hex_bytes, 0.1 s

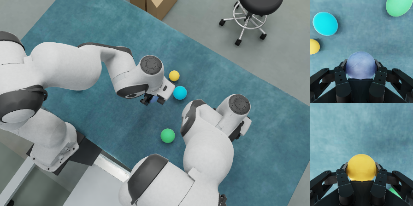R 261 1153 228, 0 100 0, -54 -1 -84, 52. L -9 1151 358, 0 100 0, -52 0 -85, 53. Camera 1264, 0 96 27, 100 0 0

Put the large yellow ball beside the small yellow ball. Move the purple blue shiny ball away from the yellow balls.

7777B47D3800800800A0076F8317D98008008009E5
